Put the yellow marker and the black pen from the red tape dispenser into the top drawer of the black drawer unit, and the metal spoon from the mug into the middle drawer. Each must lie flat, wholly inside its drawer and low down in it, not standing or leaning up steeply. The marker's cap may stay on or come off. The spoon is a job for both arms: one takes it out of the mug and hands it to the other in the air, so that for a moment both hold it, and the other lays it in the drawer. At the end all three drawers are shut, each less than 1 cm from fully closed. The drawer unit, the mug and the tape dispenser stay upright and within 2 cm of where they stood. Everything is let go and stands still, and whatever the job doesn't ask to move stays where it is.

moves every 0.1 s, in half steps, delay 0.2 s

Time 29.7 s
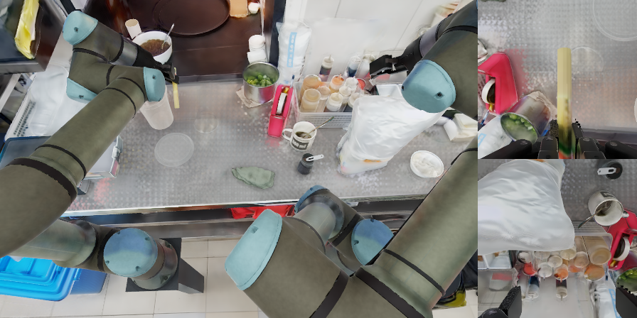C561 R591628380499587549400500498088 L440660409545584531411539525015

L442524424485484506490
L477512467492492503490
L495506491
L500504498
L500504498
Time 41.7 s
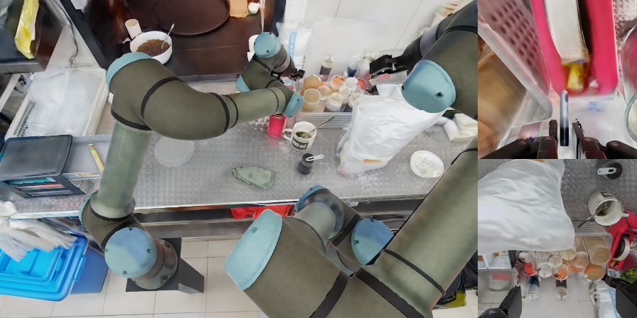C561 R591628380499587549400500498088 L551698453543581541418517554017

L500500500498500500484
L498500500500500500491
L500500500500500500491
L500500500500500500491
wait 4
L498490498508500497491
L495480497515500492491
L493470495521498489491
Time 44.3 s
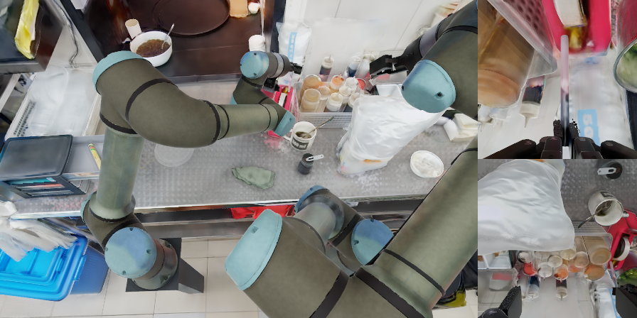C561 R591628380499587549400500498088 L548680451553557563418513556009

L496466490
L496466490
L497476492
L499474492
L499472492
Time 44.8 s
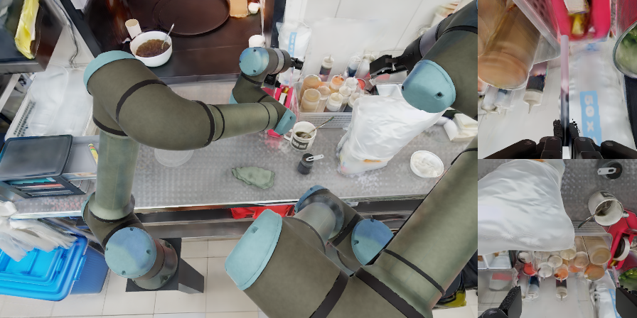C561 R591628380499587549400500498088 L548673449553556564418513556009

L498464490
L499476492
L499486496
L500496498
hold
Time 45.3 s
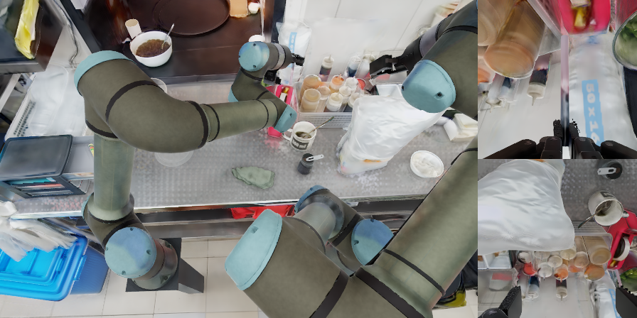C561 R591628380499587549400500498088 L548668448553556564418513556009

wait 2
L490496504
L459496510496496503491
L414494521491490505491
L365492527483482511491
L324492527478476512491
L288490517474472514491
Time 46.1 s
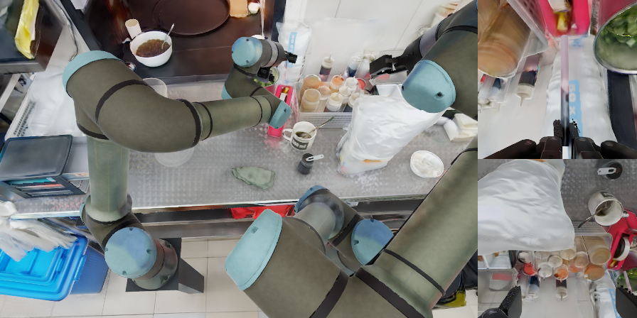C561 R591628380499587549400500498088 L538667450549559564415513552009

L259492501470470515491
L238492478466466515491
L225496451461464512491
L224498419461460510491
L232500392461460508491
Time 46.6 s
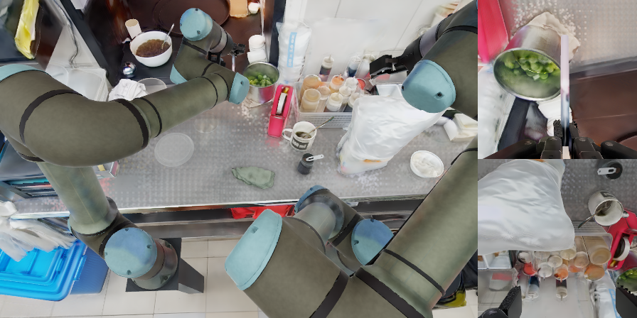C561 R591628380499587549400500498088 L486665451526578557405512527009

L249500369461460508491
L273502351460462506491
L301504341462464504491
L333506340466466501491
L366504351471470498491
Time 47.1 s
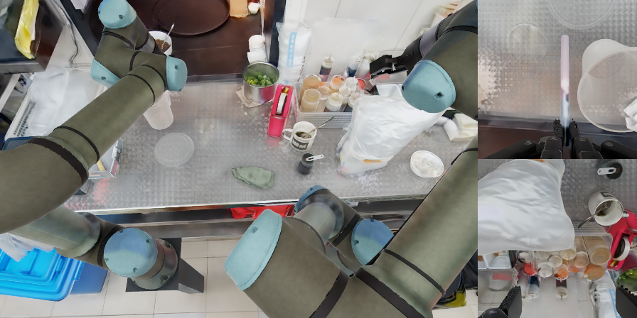C561 R591628380499587549400500498088 L432665427507593537400509496009

L399504372475474498491
L430504402482482499491
L460504437488488500491
L484502472496496499491
L495502493
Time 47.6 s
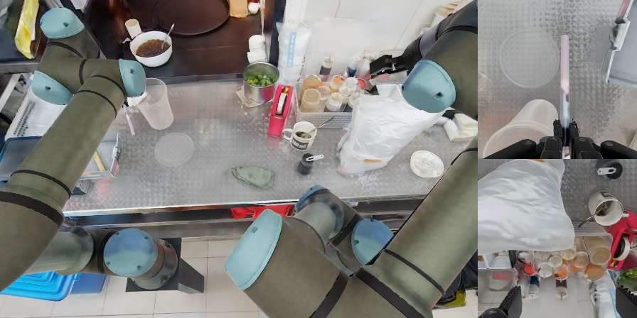C561 R591628380499587549400500498088 L402666394501599516404505472009

hold
hold
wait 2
L481510493494494501491
L433532470484482498491
L377558438469466495491
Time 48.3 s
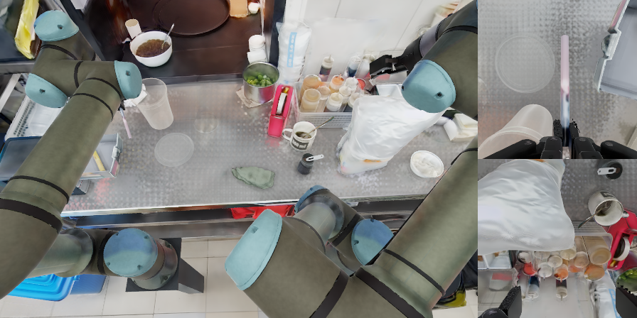C561 R591628380499587549400500498088 L400666392501599514405505470009

L349572412462458490491
L364566404464458487491
L405546426474470490491
L458520464487486494491
L489504494
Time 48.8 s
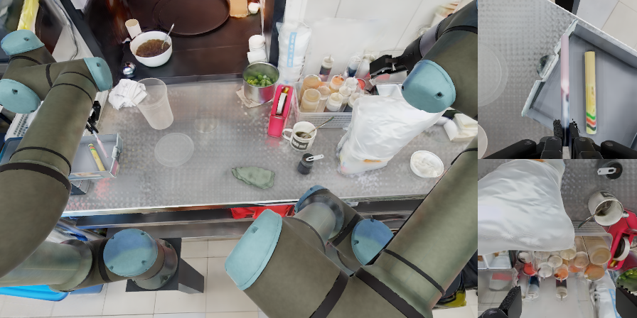C561 R591628380499587549400500498088 L374679376506599492416501446009

hold
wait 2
L500512500
L500524500
L500534500
L500528500
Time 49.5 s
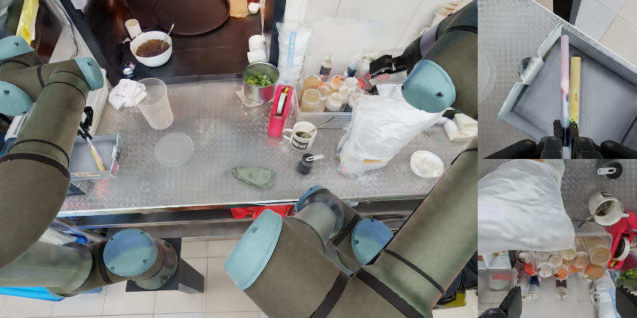C561 R591628380499587549400500498088 L371682373508599488418500443009

L500528498
L502530498
L502534498
L500528500
L500524500
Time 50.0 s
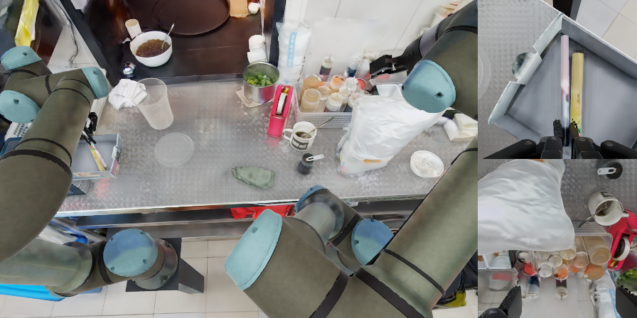C561 R591628380499587549400500498088 L371688373508599488418500443009

L500520500
L500522500
L500520500
L500522500
L502514498
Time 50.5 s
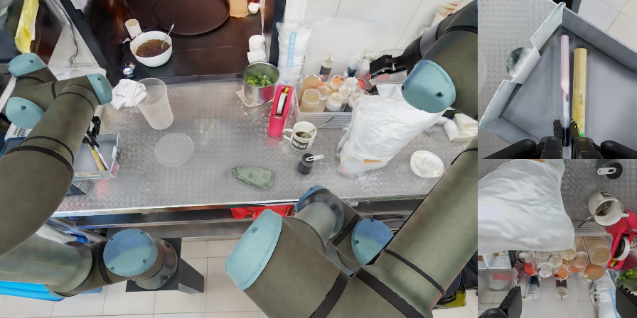C561 R591628380499587549400500498088 L371693373508599488418500443009

L500506500
L500500500500500500514
L500500500500500500513
L500500500500500500513
hold
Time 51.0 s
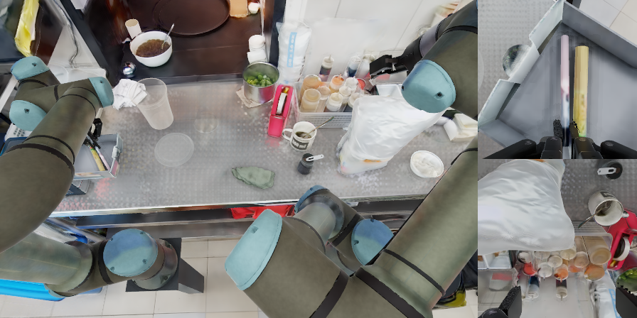C561 R591628380499587549400500498088 L371696373508599488418500443014

hold
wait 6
L500488500
L500476500
L500474500
L500472500
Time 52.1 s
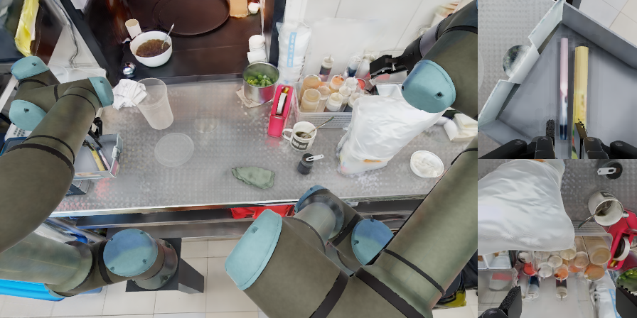C561 R591628380499587549400500498088 L371695373508599488418500443022

L500470500
L500464500
L500470500
L500470500
L500468502
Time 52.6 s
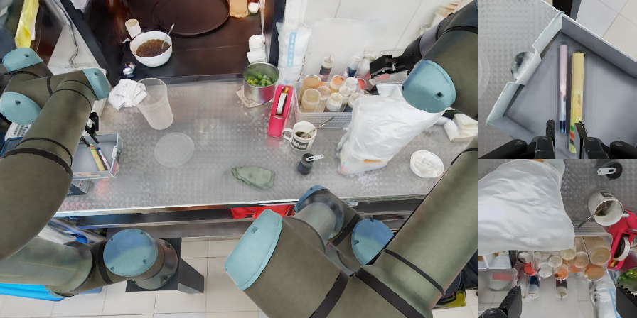C561 R591628380499587549400500498088 L371689373508599488418500443022

L500478502
L500490500
hold
hold
hold
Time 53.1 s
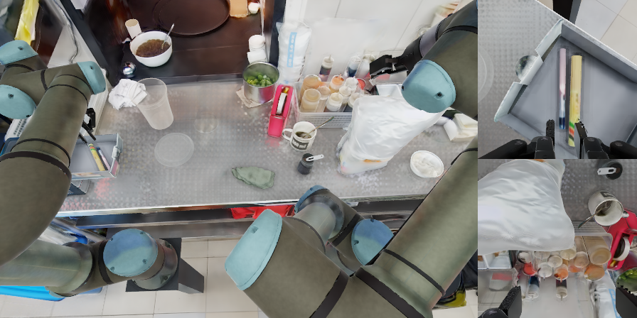C561 R591628380499587549400500498088 L371684373508599488418500443022

hold
L509500495503494506478
L521500489507488509478
L519500489505488509480
L519500489505488509500
L518500487505488509500
L526500484508484513500
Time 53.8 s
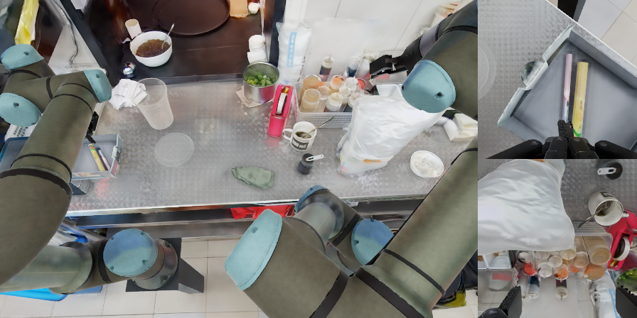C561 R591628380499587549400500498088 L374684372505600492422498438000

L524500484508484511500
L526500484508484511500
L526500484508484511500
L526500484508484513500
L526502484508484513500
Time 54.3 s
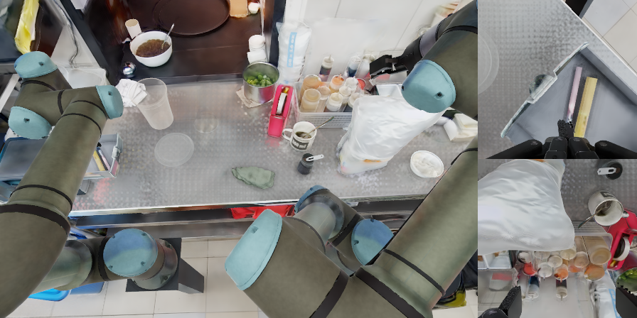C561 R591628380499587549400500498088 L379684368498600497429496430000

L517500489505490509500
L517500489505490507500
L519500489505488509500
L528502482508484511500
L528500484508484513500
